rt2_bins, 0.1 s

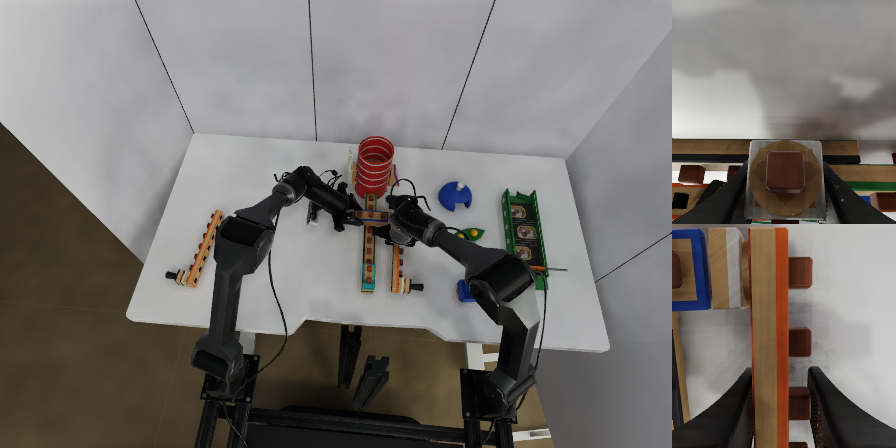R 359 -89 30, 25 -5 -97, -3 -100 4, 27. L 420 24 34, 0 -69 -72, 100 0 0, 31. Camera -149 49 993, 49 3 -87, 7 -100 1

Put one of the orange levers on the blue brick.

0 128 125 128 128 128 128 255 128 130 128 129 128 128 255
